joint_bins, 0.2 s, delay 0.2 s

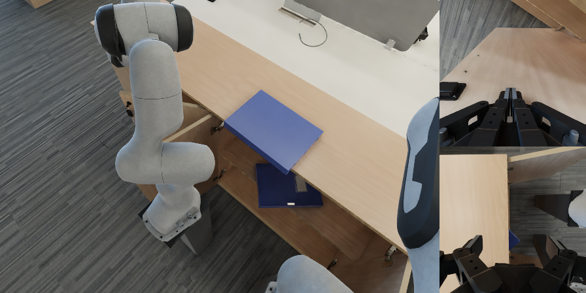R joints -1 -42 1 -142 0 100 46, 329 -254 720, 0 -2 -100, -100 2 0, 85. L joints 42 31 18 -117 -1 133 -14, 247 719 361, -25 -14 -96, 47 -88 0, 1. Camera -128 -54 1278, 37 33 -87, 67 -75 0

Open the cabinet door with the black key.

128 128 128 128 128 128 128 255 128 124 133 120 125 125 120 0
